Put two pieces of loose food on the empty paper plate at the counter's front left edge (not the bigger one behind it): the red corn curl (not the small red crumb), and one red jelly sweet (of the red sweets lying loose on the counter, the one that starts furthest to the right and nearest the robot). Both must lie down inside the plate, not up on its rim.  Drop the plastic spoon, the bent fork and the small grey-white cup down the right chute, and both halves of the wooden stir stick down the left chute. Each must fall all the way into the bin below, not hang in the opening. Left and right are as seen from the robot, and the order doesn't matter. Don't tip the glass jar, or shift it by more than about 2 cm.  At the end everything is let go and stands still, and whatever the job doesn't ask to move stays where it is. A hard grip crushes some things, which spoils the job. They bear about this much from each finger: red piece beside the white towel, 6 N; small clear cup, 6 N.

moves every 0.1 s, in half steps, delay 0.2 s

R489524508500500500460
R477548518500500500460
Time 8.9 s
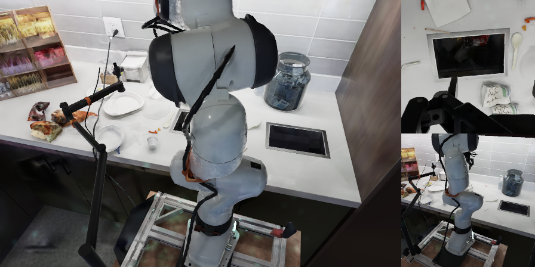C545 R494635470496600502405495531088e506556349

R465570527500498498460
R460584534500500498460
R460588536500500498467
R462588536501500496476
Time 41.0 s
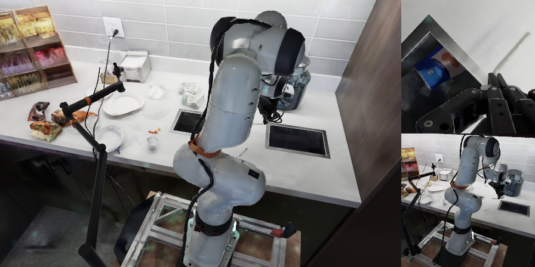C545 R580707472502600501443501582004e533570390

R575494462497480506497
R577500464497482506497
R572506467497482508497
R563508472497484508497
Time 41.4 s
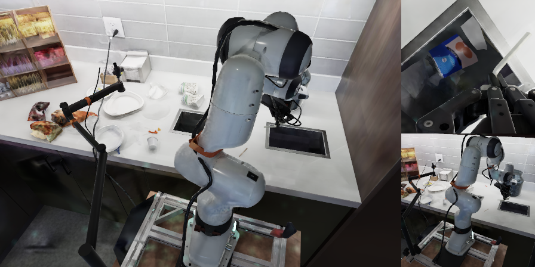C545 R591706467503600501438501578004e536570389

R552508478497486508497
R533506487499490508497
R524504490499490508497
R520502489499490508497
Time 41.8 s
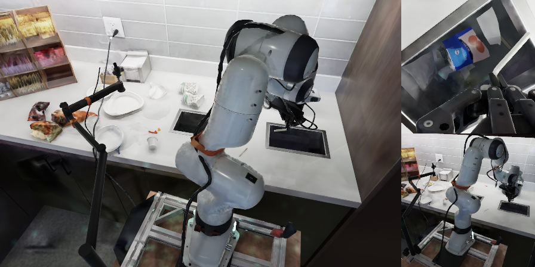C545 R603707463503600500433502574004e540572389

R518500489499490508497
R518500487499492508497
R516500488499492506497
R516500488499492506497
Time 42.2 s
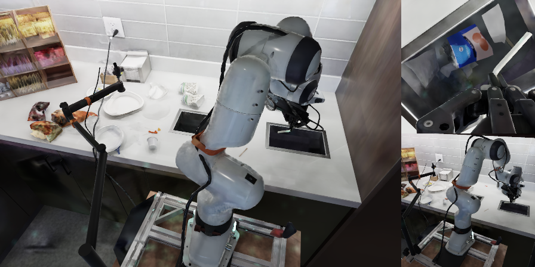C545 R606708462503600500431502573004e542573389

R516500488499492506497
R514500488499492506497
R510500489499494508497
R505498493499494508497
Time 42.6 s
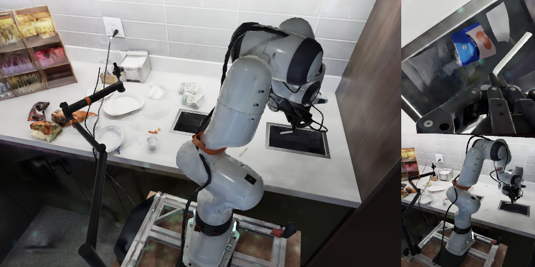C545 R609708461503600501430502571004e544573389

R501498494499496508497
R497496495499496506497
R495496495499496506497
R495496495499496506497
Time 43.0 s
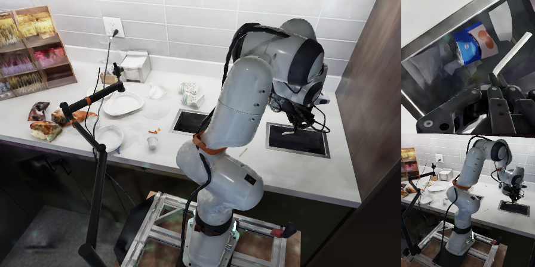C545 R611708460503600500430502571004e544574389

R495496495499496506497
R495496495499496506497
R497496495499496506497
R499496496
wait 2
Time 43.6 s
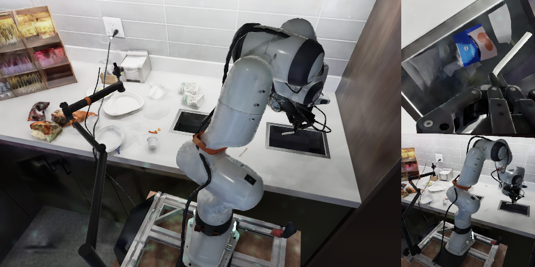C545 R611708460501600500429501570004e544574389

R496500501
R496500501
hold
hold
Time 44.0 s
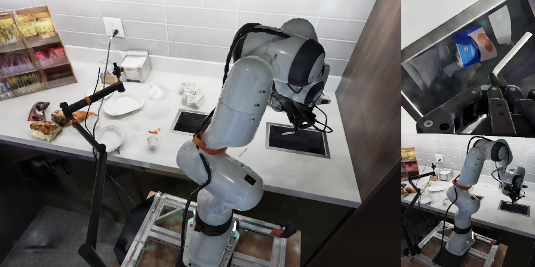C545 R611708460500600500428500570004e545574389

hold
R500498500500500500525
R500498500500500500525
R500498500500500500523
